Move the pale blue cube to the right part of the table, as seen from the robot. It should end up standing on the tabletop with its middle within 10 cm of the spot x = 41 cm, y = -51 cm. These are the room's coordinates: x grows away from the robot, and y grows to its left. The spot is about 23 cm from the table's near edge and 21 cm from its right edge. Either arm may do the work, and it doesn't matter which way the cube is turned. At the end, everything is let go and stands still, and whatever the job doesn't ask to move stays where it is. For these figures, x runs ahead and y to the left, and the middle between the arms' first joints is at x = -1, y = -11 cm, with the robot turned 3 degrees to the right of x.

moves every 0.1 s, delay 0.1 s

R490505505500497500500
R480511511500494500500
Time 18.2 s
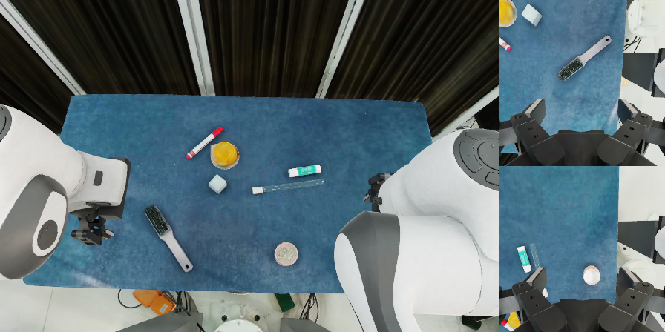C570 R557651278503600499497499400085e552566160 L434654283502600497497497400085e428566168

R468517517500490500500
R459523521499488501500
R458526521498488501500
R458527522498488502500
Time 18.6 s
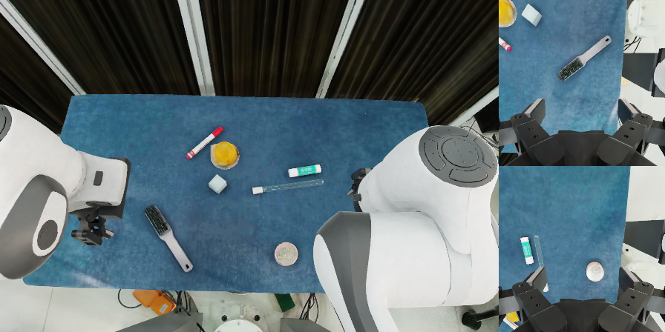C570 R548654283505600501506501400085e553564164 L434654283502600497497497400085e428566168

R458526523498487502500
R457525524498487502500
R467519519498490501500
R466520520498490501500
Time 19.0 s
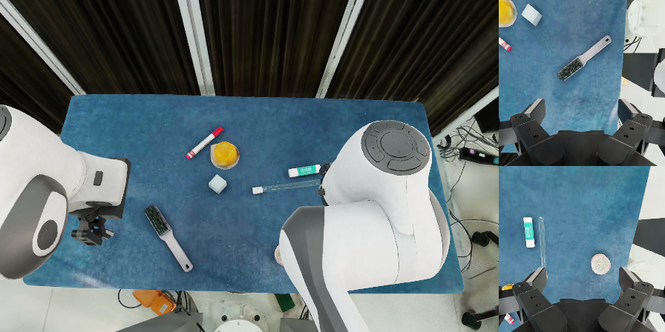C570 R539660287504600501516501401085e554561172 L434654283502600497497497400085e428566168

R464521521498489502500
R459524523498488502500
R467520518498490502500
R465522519497490502500
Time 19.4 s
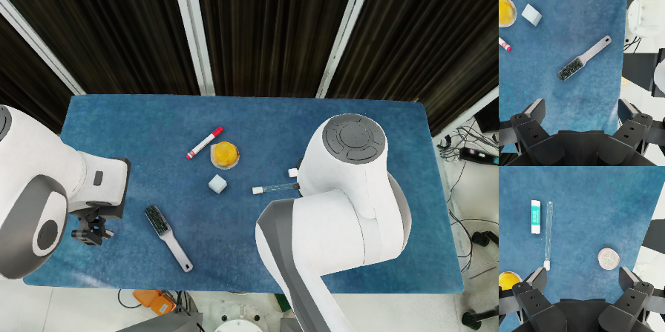C570 R530665292504600502526501403085e553559181 L434654283502600497497497400085e428566168

R464524520498489502500
R459526523498488502500
R466522518498491501500
R465524519498490501500
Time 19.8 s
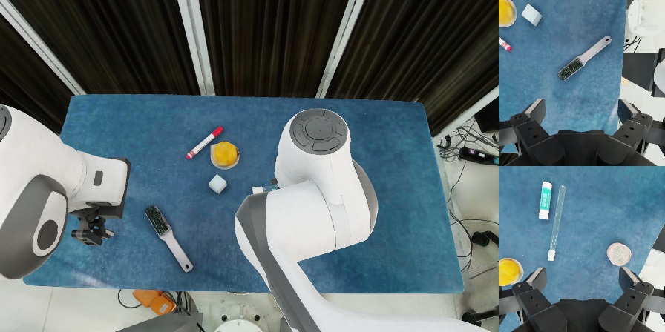C570 R521670297503600502535501406085e551558191 L434654283502600497497497400085e428566168

R465525520498489501500
R461527523498488501500
R469523519498490501500
R468525520498490500500
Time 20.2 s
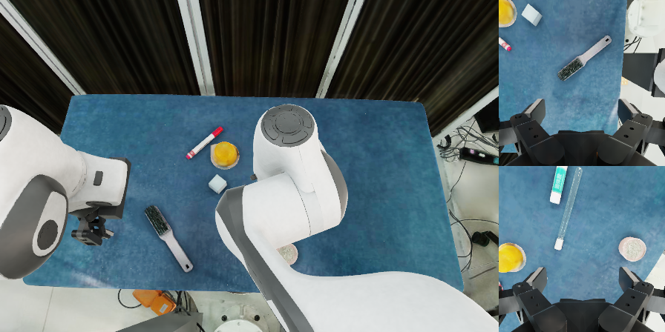C570 R510677302502600501545500411085e548559202 L434654283502600497497497400085e428566168

R468527521499489500500
R464530523499487500500
R470526519499490500500
R469528519499489500500
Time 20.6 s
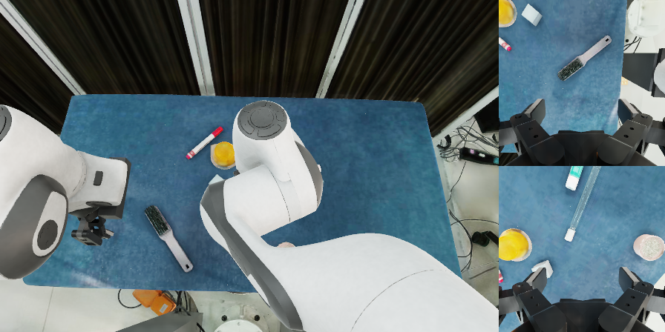C570 R503682306501600501552500415085e546560211 L434654283502600497497497400085e428566168

R468530521499488500500
R464533523499487500500
R471527518499490500500
R470531519499490500500
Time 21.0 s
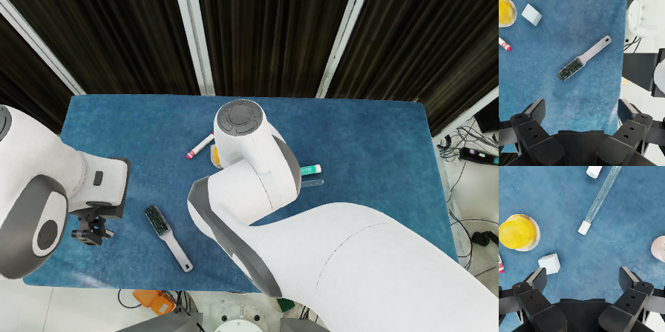C570 R494689310501600501560500420085e543563221 L434654283502600497497497400085e428566168

R471532519500489500500
R470533519500488500500
R472531517500490500500
R476529515499491500500
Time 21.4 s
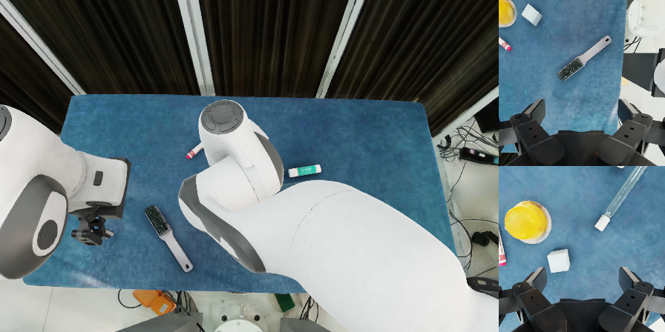C570 R487696314501600501567500426085e540567230 L434654283502600497497497400085e428566168

R480525514499492500500
R484522512500493500500
R486519511500494500500
R488517509500494500500
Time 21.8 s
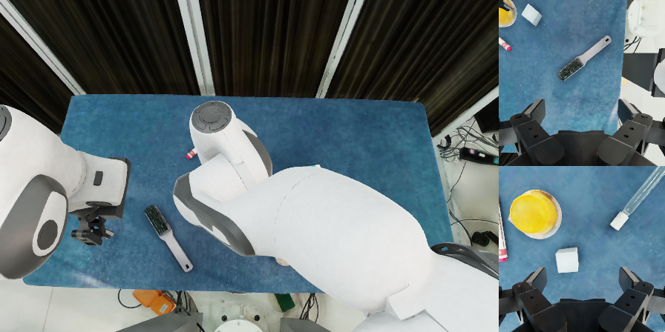C570 R482702317501600500572500430085e537571236 L434654283502600497497497400085e428566168

R489515507500495499500
R489514507500495499500
R489514506501495500500
R490514506501496500500
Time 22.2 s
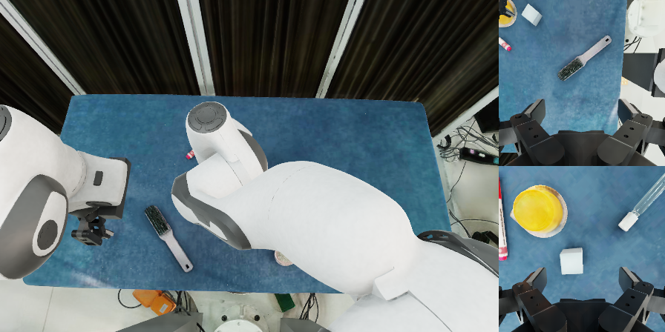C570 R480705318501600500574499433085e536573239 L434654283502600497497497400085e428566168

R492512506500496500500
R494510505
R495508505
R496506504
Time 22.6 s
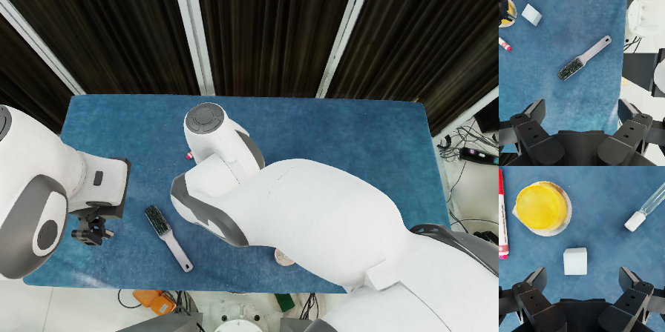C570 R479706319500600500575500434085e535574241 L434654283502600497497497400085e428566168

R497506503
R497505502
R498504501
R499502501
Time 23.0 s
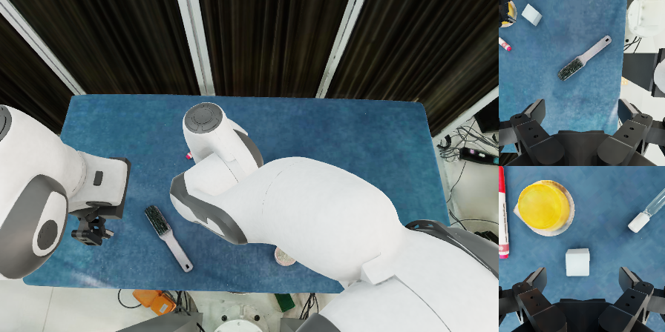C570 R478708319501600500577500436085e535575242 L434654283502600497497497400085e428566168

hold
hold
hold
hold
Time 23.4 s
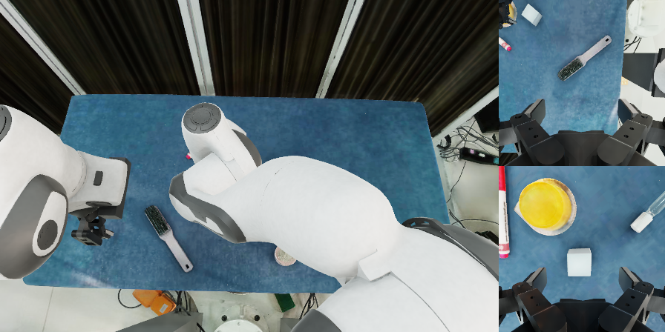C570 R478708320501600500577500436085e534576243 L434654283502600497497497400085e428566168

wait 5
R497511498
R493523497
R493533497
R493541497
R496537499
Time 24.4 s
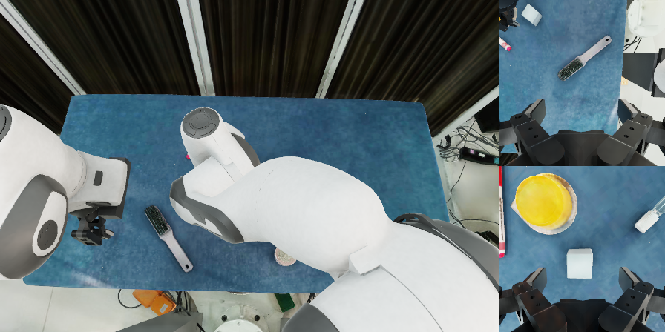C570 R477714319501600500578499437085e533578245 L434654283502600497497497400085e428566168

R497531501
R497522503
R497516504
R496512504501503500470
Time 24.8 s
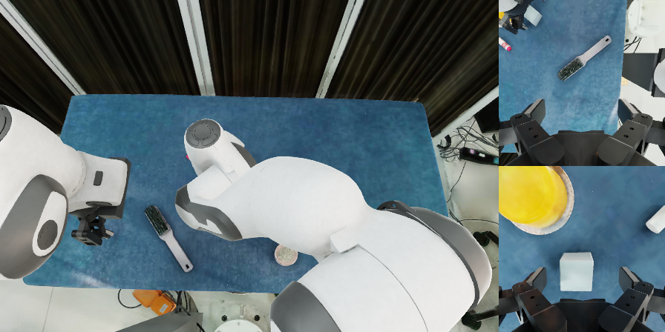C570 R477722318501600500578499438085e531582248 L434654283502600497497497400085e428566168

R496511504501503500470
R496509503501502500460
R496507503501502501460
R497505503501502501460
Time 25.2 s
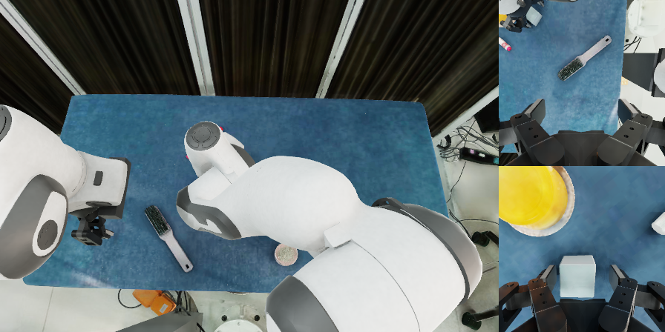C570 R477724318501600500578499438058e530583250 L434654283502600497497497400085e428566168

R497503503500503501460
R498503502500503500460
R498503502500503500466
R498503501500502500466
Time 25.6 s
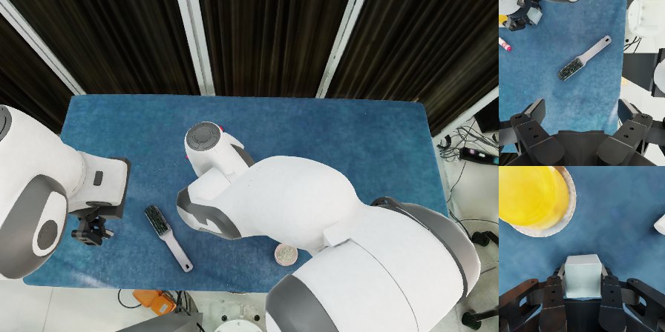C570 R476724319501600501578499437034e530583250 L434654283502600497497497400085e428566168

R498503501500501500466
R498502500
R499502500
R499502500
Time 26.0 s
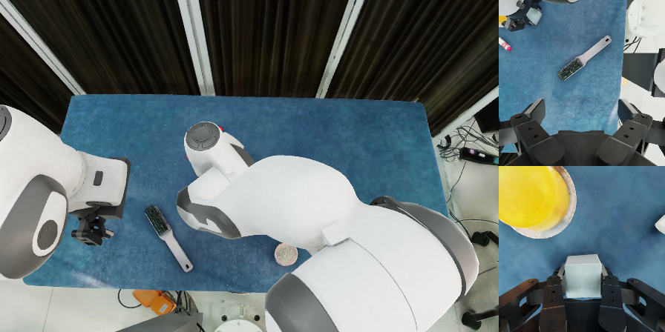C570 R476724319501600501577500436034e530583250 L434654283502600497497497400085e428566168

R499502499
R499494499
R500486499
R503471499
R507456497
R517447494
R527442490
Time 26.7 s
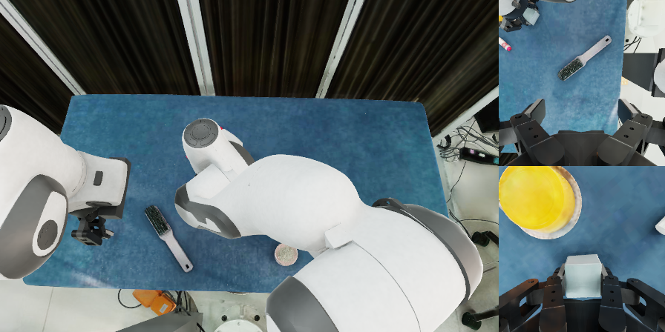C570 R476719321501600502577501436034e531581248 L434654283502600497497497400085e428566168

R526455488
R522469485
R515482483497499500490
R509490482497499501490
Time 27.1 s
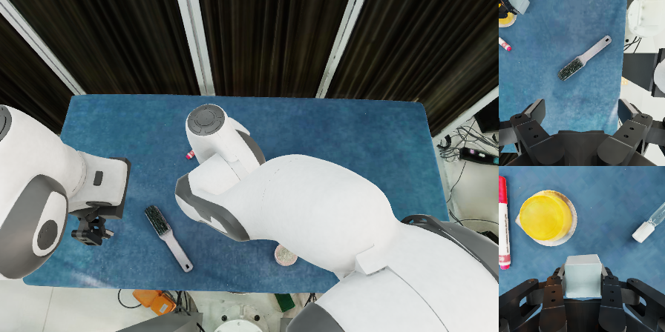C570 R480709322501600503576501435034e534576243 L434654283502600497497497400085e428566168

R507492484497498501490
R507491486497498501490
R507490489
R506491493
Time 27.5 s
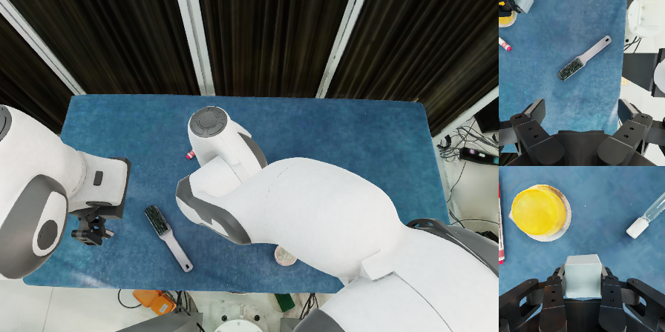C570 R481709319501600501577500436034e535575242 L434654283502600497497497400085e428566168

R504494496
R501498498
hold
R499503501
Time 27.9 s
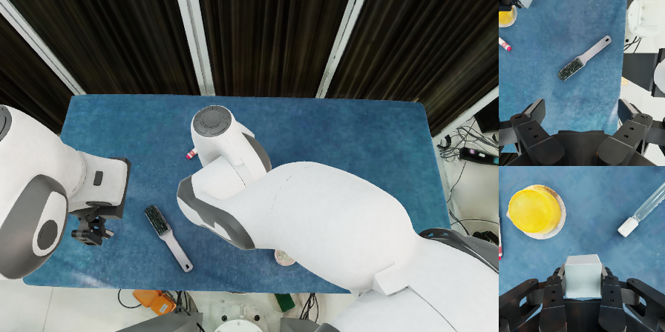C570 R482707318501600501577500436034e536573240 L434654283502600497497497400085e428566168

R499503502
R499503502
R498503502
R498503502
R498503502
R498502503
R498502503
R498501503
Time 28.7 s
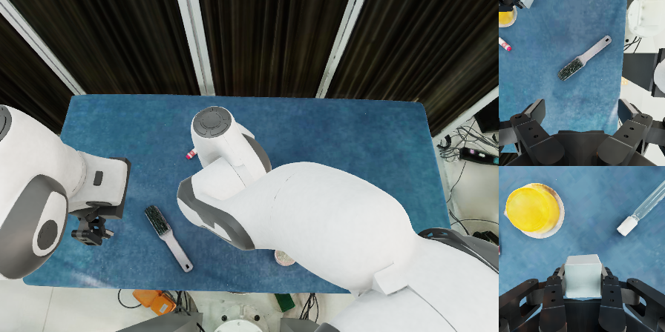C570 R483707317501600500577499436034e536573240 L434654283502600497497497400085e428566168

R498500503
R499500503
R499500502
hold
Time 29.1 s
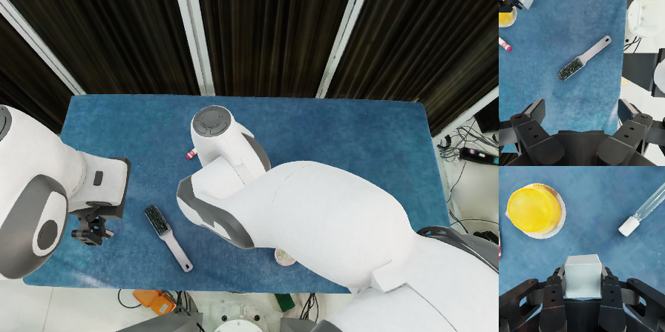C570 R482707318501600500577500436034e536573240 L434654283502600497497497400085e428566168

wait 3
R512500498
R524499496
R539499494
R550498491
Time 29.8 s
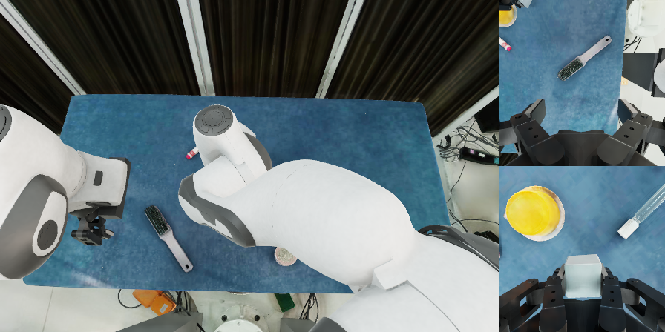C570 R485708318501600499577499436034e538573240 L434654283502600497497497400085e428566168

R549495490
R550493488
R549492486
R549492485
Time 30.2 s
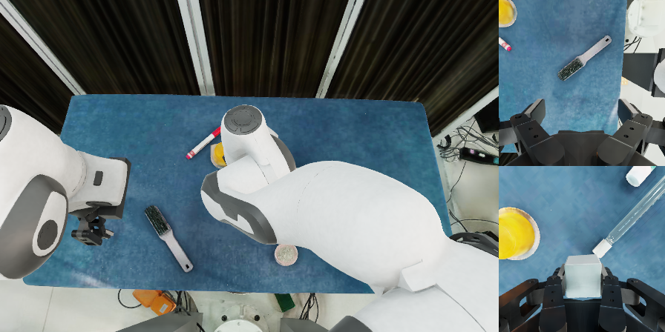C570 R498709318501600499577498436034e541571239 L434654283502600497497497400085e428566168

R551492484
R553493484
R552493484
R552494484
